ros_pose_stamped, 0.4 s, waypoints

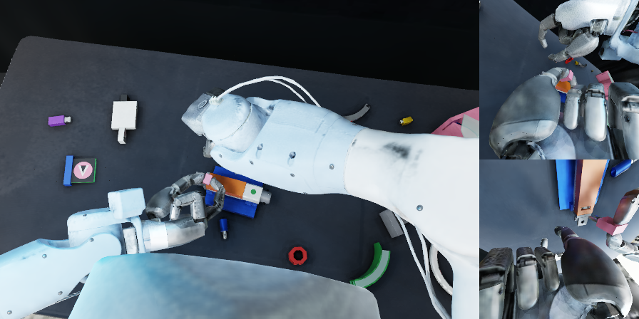R 489 71 60, 0 -3 -100, -92 -38 1, 29, tips -53 -74 198, -50 -109 198, -27 -76 98, -7 -80 92, 11 -87 83. L 394 53 104, 93 -36 -10, -37 -93 -4, 9, tips -42 88 192, -43 105 193, -22 76 100, -3 78 94, 16 85 83. Camera 201 -15 773, 33 2 -94, 5 -100 0
right_pose: {position: {x: 0.4887, y: 0.0709, z: 0.0601}, orientation: {x: 0.832, y: -0.555, z: 0.006, w: 0.012}}
right_gripper: {position: 0.0293}
right_thumb: {thumb_x: -0.0534, thumb_y: -0.0741, thumb_z: 0.1977}
right_index: {index_x: -0.0496, index_y: -0.1090, index_z: 0.1978}
right_middle: {middle_x: -0.0273, middle_y: -0.0756, middle_z: 0.0981}
right_ring: {ring_x: -0.0071, ring_y: -0.0798, ring_z: 0.0923}
right_little: {little_x: 0.0106, little_y: -0.0874, little_z: 0.0834}
left_pose: {position: {x: 0.3944, y: 0.0533, z: 0.1037}, orientation: {x: 0.727, y: -0.152, z: 0.660, w: 0.110}}
left_gripper: {position: 0.0087}
left_thumb: {thumb_x: -0.0420, thumb_y: 0.0879, thumb_z: 0.1916}
left_index: {index_x: -0.0433, index_y: 0.1052, index_z: 0.1925}
left_middle: {middle_x: -0.0221, middle_y: 0.0758, middle_z: 0.0996}
left_ring: {ring_x: -0.0027, ring_y: 0.0778, ring_z: 0.0945}
left_little: {little_x: 0.0158, little_y: 0.0847, little_z: 0.0834}

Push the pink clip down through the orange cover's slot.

right_gripper: {position: 0.0315}
right_thumb: {thumb_x: -0.0533, thumb_y: -0.0743, thumb_z: 0.1976}
right_index: {index_x: -0.0494, index_y: -0.1086, index_z: 0.1976}
left_pose: {position: {x: 0.4076, y: 0.0473, z: 0.0975}, orientation: {x: 0.792, y: -0.065, z: 0.592, w: 0.133}}
left_gripper: {position: 0.0000}
